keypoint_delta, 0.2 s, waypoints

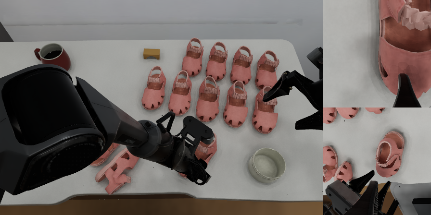R 273 485 286, -47 88 9, 78 47 -43, 96. L 76 642 216, 33 93 16, 72 -14 -68, 48. Camera 712, 0 86 52, 100 0 0

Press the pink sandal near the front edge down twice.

R500500500497498502504502498 L514484519453516490484507460
